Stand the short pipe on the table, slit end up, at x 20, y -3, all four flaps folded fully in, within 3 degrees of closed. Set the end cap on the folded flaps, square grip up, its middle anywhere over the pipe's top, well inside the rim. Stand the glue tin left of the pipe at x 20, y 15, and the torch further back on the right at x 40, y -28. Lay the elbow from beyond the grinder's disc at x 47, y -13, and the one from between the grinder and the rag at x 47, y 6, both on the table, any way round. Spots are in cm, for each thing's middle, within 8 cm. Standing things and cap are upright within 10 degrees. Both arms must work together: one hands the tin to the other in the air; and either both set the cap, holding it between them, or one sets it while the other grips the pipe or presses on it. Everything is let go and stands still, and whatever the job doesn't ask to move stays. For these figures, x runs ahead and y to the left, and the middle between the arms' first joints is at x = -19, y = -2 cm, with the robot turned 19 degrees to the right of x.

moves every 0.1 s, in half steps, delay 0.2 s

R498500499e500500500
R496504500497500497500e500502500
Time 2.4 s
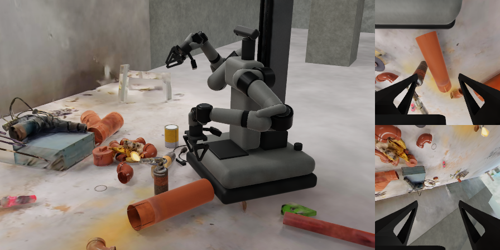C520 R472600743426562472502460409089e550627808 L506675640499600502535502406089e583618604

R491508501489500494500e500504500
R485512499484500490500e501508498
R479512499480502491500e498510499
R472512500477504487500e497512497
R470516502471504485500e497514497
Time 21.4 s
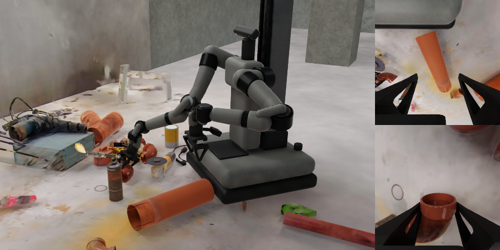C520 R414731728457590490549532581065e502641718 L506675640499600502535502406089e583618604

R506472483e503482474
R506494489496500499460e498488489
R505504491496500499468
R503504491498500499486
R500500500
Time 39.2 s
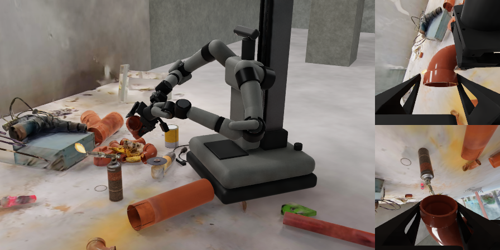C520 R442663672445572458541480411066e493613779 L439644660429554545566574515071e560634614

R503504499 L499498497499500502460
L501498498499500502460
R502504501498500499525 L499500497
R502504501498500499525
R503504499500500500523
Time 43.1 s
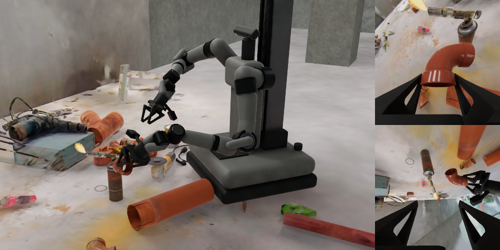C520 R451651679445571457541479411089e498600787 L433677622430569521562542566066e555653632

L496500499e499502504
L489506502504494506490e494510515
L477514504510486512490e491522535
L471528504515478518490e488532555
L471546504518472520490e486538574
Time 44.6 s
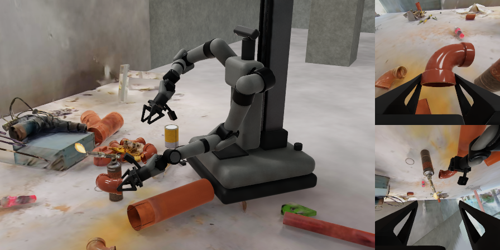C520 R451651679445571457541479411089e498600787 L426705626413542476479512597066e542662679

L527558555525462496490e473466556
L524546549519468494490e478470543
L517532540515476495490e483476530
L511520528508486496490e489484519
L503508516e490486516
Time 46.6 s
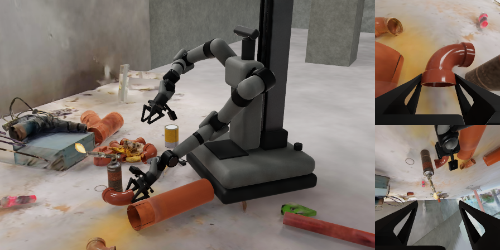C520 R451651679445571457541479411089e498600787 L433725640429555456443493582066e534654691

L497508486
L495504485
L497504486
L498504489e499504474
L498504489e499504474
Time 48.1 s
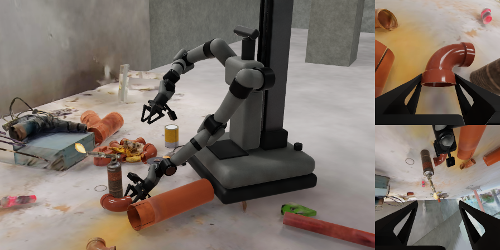C520 R451651679445571457541479411089e498600787 L431732640428554457445493583066e528651674

L502502488
L502502488
L502502488
L502502490
L500500494
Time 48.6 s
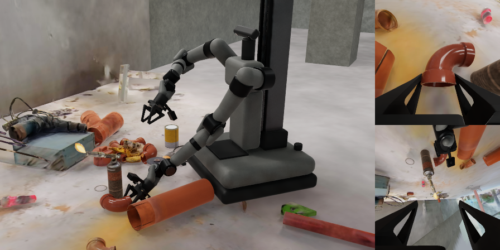C520 R451651679445571457541479411089e498600787 L431732639428554456445493583066e527650672

L499502497
L499502497500500500525
L498502499500500500525
L500502500500500500523
L499504504500502500505
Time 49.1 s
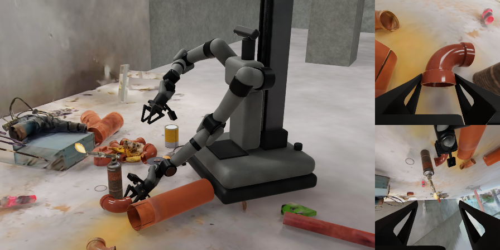C520 R451651679445571457541479411089e498600787 L431732638428554456444494583076e527650671

L499504504
hold
hold
hold
hold
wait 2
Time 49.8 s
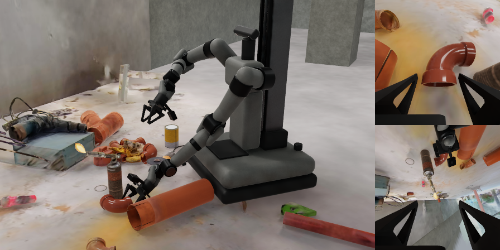C520 R451651679445571457541479411089e498600787 L431733638428554456444494583089e527650671

hold
L500500500e501502503
L498496499498500499500e507508509
L496490500497500497500e516516521
L495482502e524524532
L497474509497500497500e530528541
L502470511499498497500e530526545
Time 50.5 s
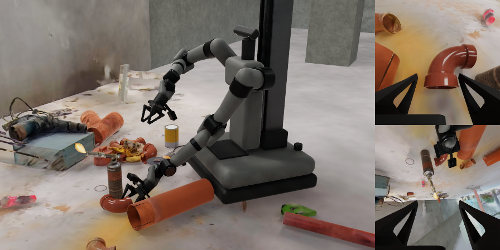C520 R451651679445571457541479411089e498600787 L430731636429554455444496583089e529652673

L508462512501494498500e531522548
L508448512501492498500e533520549
L514442509502492501500e533516549
L522444504504490501500e532514546
L527454501506490500500e530510541
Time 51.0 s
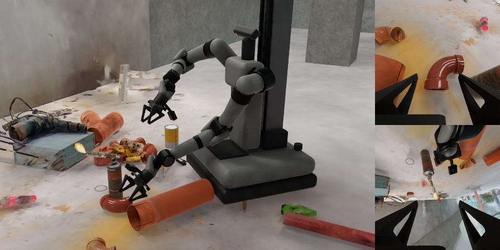C520 R451651679445571457541479411089e498600787 L430721638429553453443497582089e536657683

L525466503505492498500e522506532
L520478499503494499500e514504520
L513492500e507502511
L508500501
L504500501
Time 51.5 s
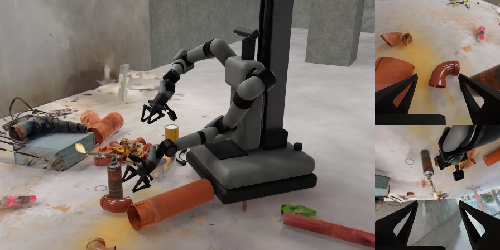C520 R451651679445571457541479411089e498600787 L433709638431554451439493579089e542659691

hold
hold
hold
hold
hold
hold
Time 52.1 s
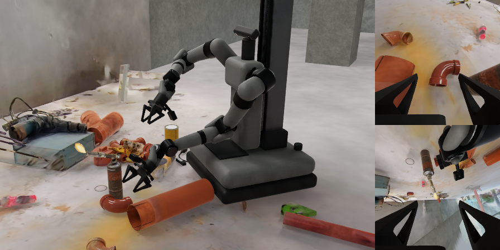C520 R451651679445571457541479411089e498600787 L434709638432554451438493578089e542660692

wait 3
L501498498e501500498
L502494490493500502500e504504495
L502488477486502503500e509510486
L502482465479504505500e515516476
L503468452471506509500e521520467
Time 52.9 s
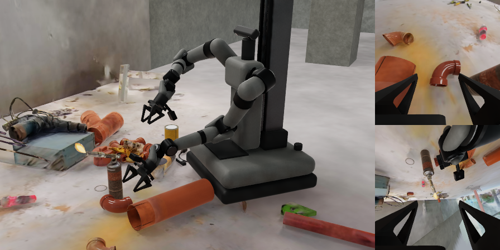C520 R451651679445571457541479411089e498600787 L435709637432553450438495578089e543660691

L500452442464508512500e523522460
L499444440458510515500e529522451
L499436438454514515500e530522441
L501422439450516515500e534522431
L501410441445520516500e538518420
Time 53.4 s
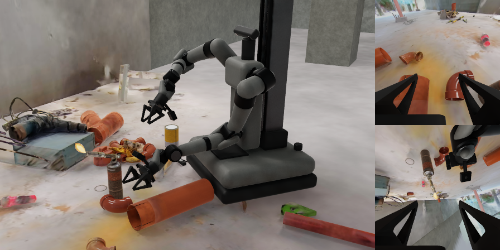C520 R451651679445571457541479411089e498600787 L436701625425533442442512581089e548665682

L500402449442524519500e537512411
L503394456438526518500e538504403
L505390470436530517500e541496396
L507384481436534517500e539484389
L514386492434538516500e538474384
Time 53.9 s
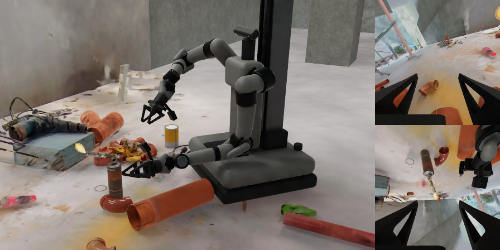C520 R451651679445571457541479411089e498600787 L437678613413494450453543577089e558668662

L519390505433540514500e539460382
L525400518435544510500e537448382
L533408527435546508500e536434385
L541420532435548504500e535422389
L551434536437548498500e534410395
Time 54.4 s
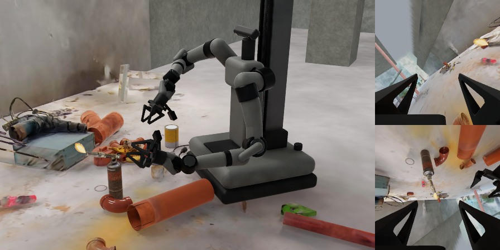C520 R451651679445571457541479411089e498600787 L442652614406465494469575558089e568659636

L560448535438548494500e533398404
L565460531440548490500e530390413
L573470523442546485500e528382425
L579476516445544482500e527378438
L586484510448542479500e527376450
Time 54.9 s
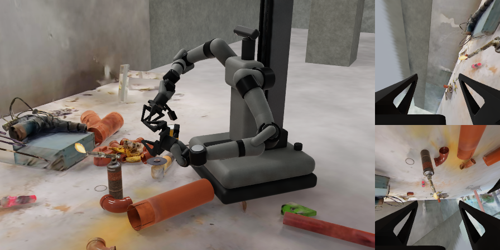C520 R451651679445571457541479411089e498600787 L456639623415479548488597522089e576637613

L588490503451538476500e525376462
L590488493455534473500e524378475
L592484487457532471500e523382485
L590484482461526473500e521388495
L587486479464522472500e520396503
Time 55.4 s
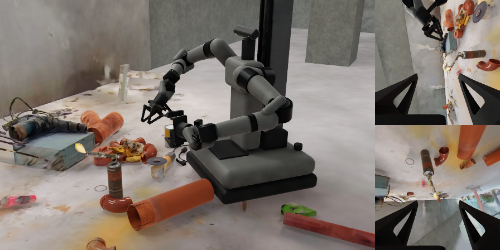C520 R451651679445571457541479411089e498600787 L478635625437518575508598484089e582608602

L582486479468520471500e516406508
L573478476471516474500e512414513
L565478479474512478500e513424516
L554478480479510482500e512440515
L543478482482508485500e510452512
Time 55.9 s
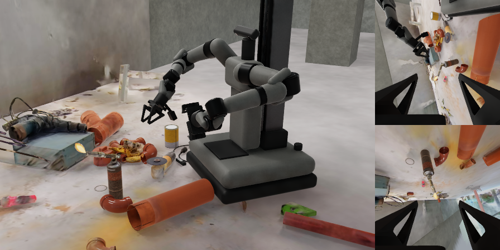C520 R451651679445571457541479411089e498600787 L498632622459549577525587457089e586586603

L532484484487504489500e507462511
L521494489492502493500e504472508
L513500499e500488504
L504502500
hold
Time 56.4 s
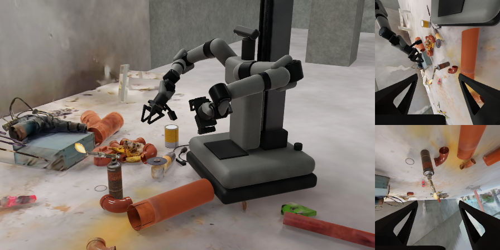C520 R451651679445571457541479411089e498600787 L506629619468561572530579447089e588576606

hold
hold
hold
R499504497499502497500e499502497
R501512492493508489500e496510494
R507526481485516477500e493522489
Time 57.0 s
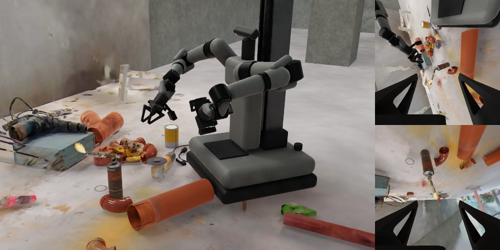C520 R451651679445571457541479411089e497601787 L506629619468561572531579447089e588576606

R509540476480524467500e491534484
R514562473478532456500e489546477
R516576474477540447500e489552472
R522590474478546439500e491558467
R529602479482552434500e492564463
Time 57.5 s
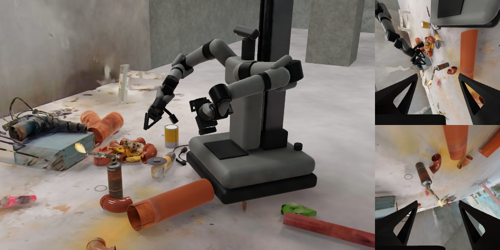C520 R452659674455577455515457411089e496607784 L507629619469561572531579446089e588576606

R542614484490556430500e496568460
R557624489497558427500e499568457
R576626492502556426500e504566455
R592622498508554426500e508564456
R607614503516550429500e511560457
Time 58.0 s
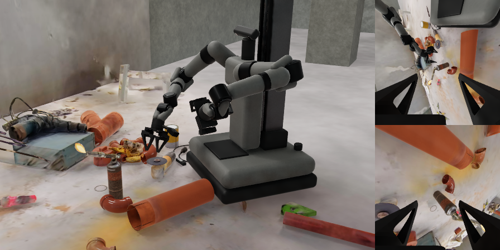C520 R460686671484591461446459426089e494622775 L507629619469562572531579446089e588576606

R617600507520544433500e513556458
R621582506520536439500e515548461
R615562506520528446500e513540464
R598544506520522456500e513534471
R575528504516516468500e511526476
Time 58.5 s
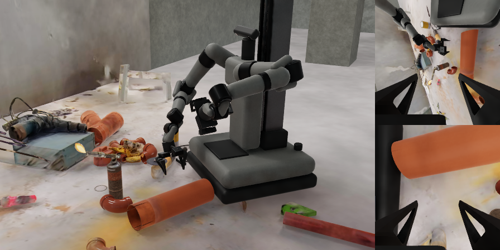C520 R486711674525593474411511455089e497634765 L507629619469561572531579446089e588576606

R551514500508508479500e507514486
R523508500503504491500e502506494
R504504501
R502502501
hold
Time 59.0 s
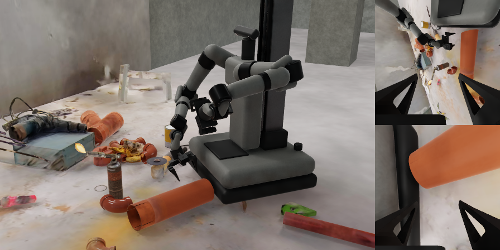C520 R499716675541589479412532465089e499639761 L507629619469561572531579446089e588576606

hold
R517520489
R529540479
R539550480
R529548485
R515538488
R512530490
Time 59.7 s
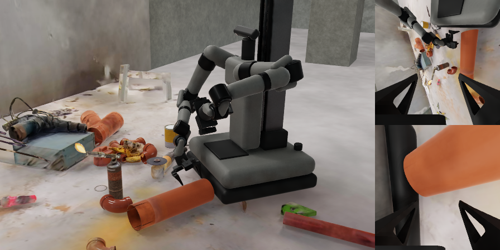C520 R504723672542589480412534467089e501643758 L507629619469561572531579446089e588576606

R497514484495500502500
R480502480492502505500
R465494479483504511500
R458492480475508514500
R452490486470510519500
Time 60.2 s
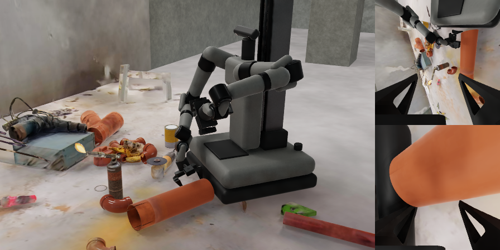C520 R505728669541588476411532466089e504647757 L507629619469561572531579446089e588576606

R443488487466510524500
R453490493469506521500
R460490500475504516500
R463492501479504516500
R462488499479504518500
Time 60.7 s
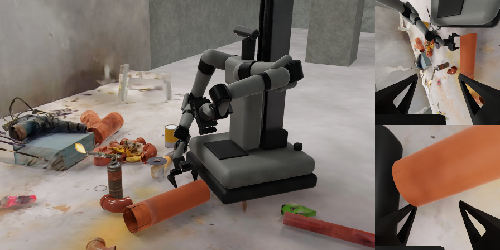C520 R497726665528583452407512466091e508649765 L507629619469561572531579446089e588576606

R454490498485496512500
R445492499493488506500
R435490497500484506500
R431486491499484508500
R435484487497482508500
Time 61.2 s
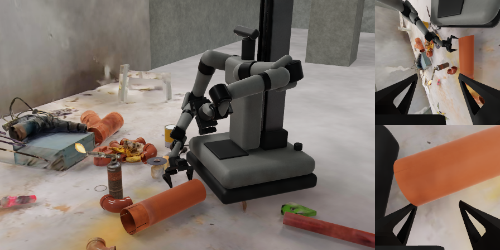C520 R490726666527578444408504461091e508648768 L507629619469561572531579446089e588576606

R437484485498482506500
R439484486498484506500
R438484483498484506500
R441484480498484506500
R443484477497482503500
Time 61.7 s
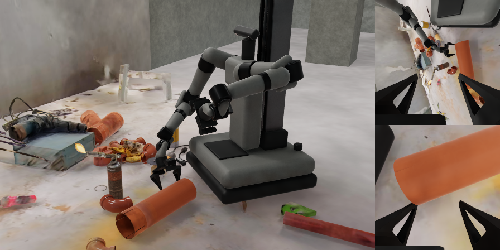C520 R478725665533579448414502449091e503646761 L507629619469561572531579446089e588576606

R464480493497488503500
R488478508498496506500
R495454532
R488438555
R479432556
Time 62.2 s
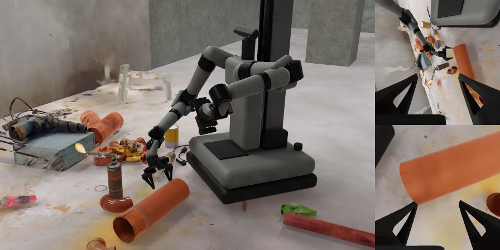C520 R471721664537578450419500441091e499643757 L507629619469561572531579446089e588576606

R482434544
R490434533
R493434530
R493462525
R494488515
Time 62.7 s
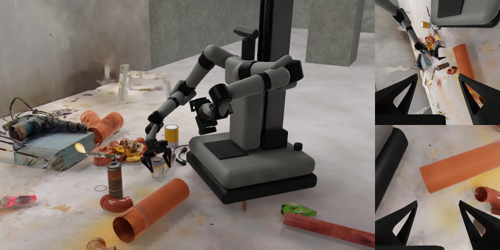C520 R468704673535578449419499442091e497635770 L507629619469561572531579446089e588576606

R498500506
R500500504
R500502504
R500500504
hold
hold
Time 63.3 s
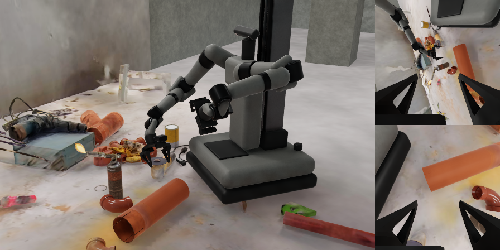C520 R467701674535579449419498441091e497632772 L507629619469561572531579446089e588576606

hold
R502500501499500497500e500500500
R510500497498502493500e502502501
R519500494494506487500e503504503
R529498490490508481500e507506505
R535500487489512479500e508508507
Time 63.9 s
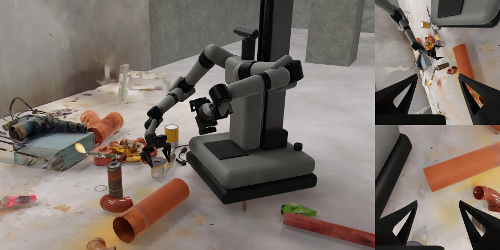C520 R468700674537577448418501442091e497632772 L507629619469561572531579446089e588576606

R542502485486516474500e512510509
R547498483486518469500e511510510
R544494484485522465500e513510511
R542492484485526460500e515512512
R539492487486528457500e517512513
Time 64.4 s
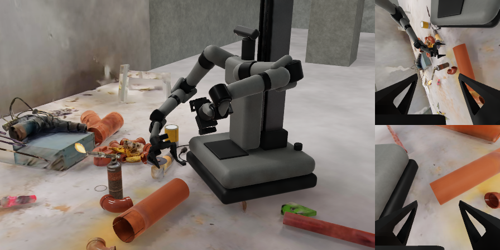C520 R478699671547561436414515452091e499633774 L507629619469561572531579446089e588576606

R537494486489530455500e517514513
R532492488489532453500e517512513
R526494493490534452500e519512513
R518496496493534450500e519512513
R512500496496534452500e519512513
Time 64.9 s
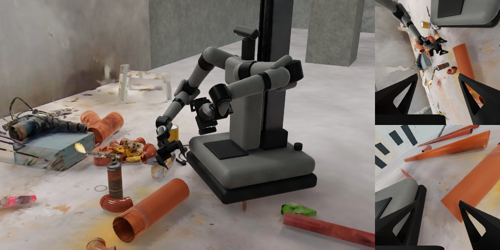C520 R487695667547532418416545470091e502636777 L507629619469561572531579446089e588576606

R507502498499536451500e519512513
R507510505500534449500e519510513
R505516508501532451500e519510513
R501518509502532454500e517510511
R498522512506530455500e517508513
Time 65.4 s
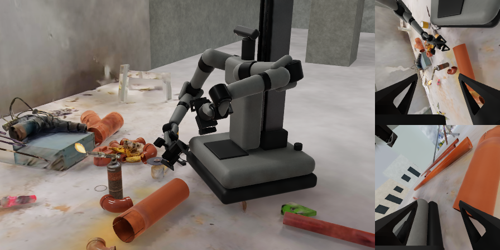C520 R489694666530511405438578489091e507638780 L507629619469561572531579446089e588576606

R501524515507526458500e515506512
R501524513506524462500e514506509
R503526514506520466500e514506509
R504524512507516470500e512506507
R502522511506514477500e509504505
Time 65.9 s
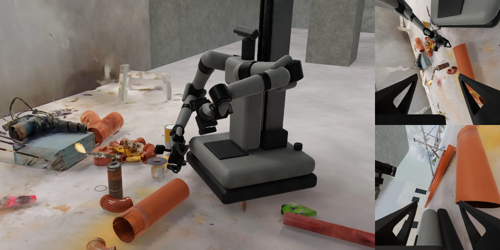C520 R489698669510506401470595503091e510640783 L507629619469561572531579446089e588576606

R503518510504510482500e507502505
R504512506503506491500e504502501
R501508503e502500501
R499508502
R497504501
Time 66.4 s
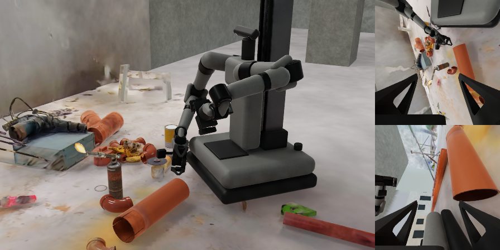C520 R489701671503507400486599507091e512641784 L507629619469561572531579446089e588576606

hold
hold
hold
hold
hold
R500526483
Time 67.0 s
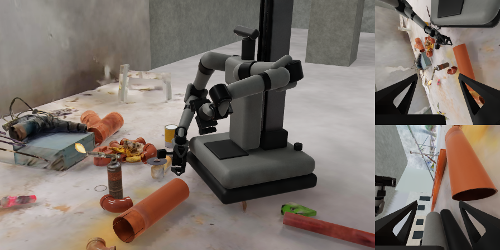C520 R489701671502508400486599508091e512641783 L507629619469561572531579446089e588576606

R499552468
R504554459498500499500
R508530450
R505520451
R504514455
R504508467
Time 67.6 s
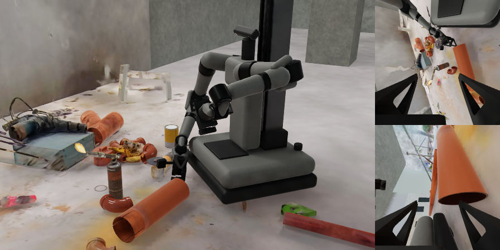C520 R489712665500510401487599510091e513648775 L507629619469561572531579446089e588576606

R504502472
R503498474
R505496474
R505496476
R503500480
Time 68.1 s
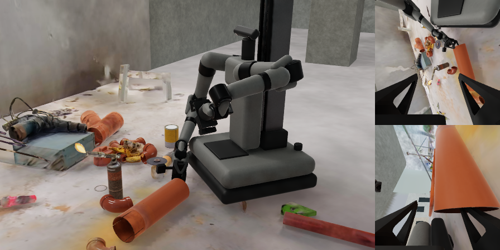C520 R489715658501509400487599509091e513652769 L507629619469561572531579446089e588576606

R503500480
R503500480
R502500484
R502500490
R501498496
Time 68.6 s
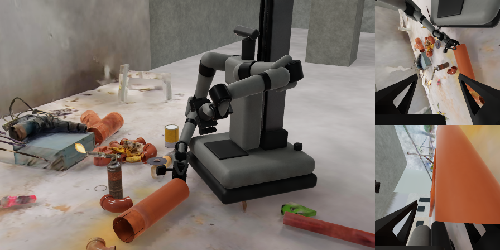C520 R489715654501508400487599508091e513653766 L507629619469561572531579446089e588576606

hold
hold
hold
hold
hold
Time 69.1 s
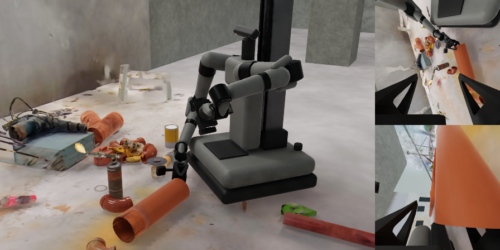C520 R489715653501508400487599508091e513653765 L507629619469561572531579446089e588576606

R501498496500502500460
R501498496500502500460
R501476498498500499460
R498454499500500500460
R496440500498502499461
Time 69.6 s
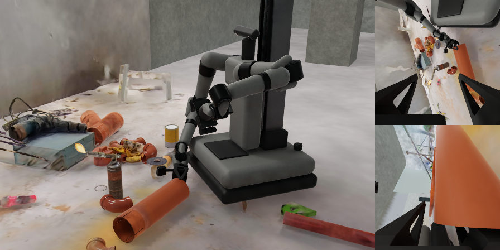C520 R490714653501509400487599509048e513653766 L507629619469561572531579446089e588576606

R496436500497502501476
R492456499497502501488
R489468494493502502488
R489472490493502502488
R489474490493500502490
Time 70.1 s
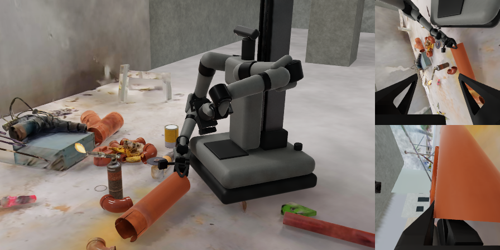C520 R491708655501512401488599512013e513650771 L507629619469561572531579446089e588576606

R489474490493500502490
R489474490491502501490
R493476491493502502490
R495480492493500502490
R498488495
R499496497
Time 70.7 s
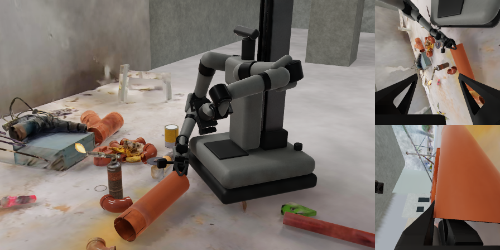C520 R490706654501510401487599510013e512650771 L507629619469561572531579446089e588576606

hold
R501498496
R501498496
R501498498
hold
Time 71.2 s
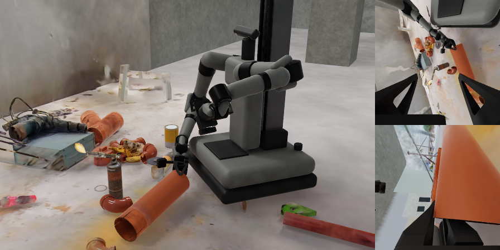C520 R490705653501509400487599509013e512650771 L507629619469561572531579446089e588576606

hold
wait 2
R499478502
R499458502
R497448503
R496454505
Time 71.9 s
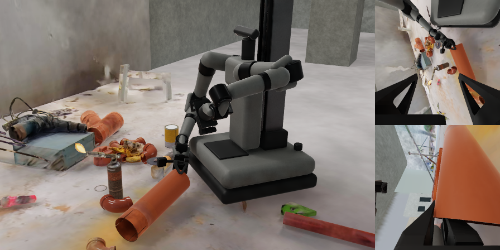C520 R490702653501508400487599508014e512649772 L507629619469561572531579446089e588576606

R498476506
R496496505
R500510506
R500510506
R500508506
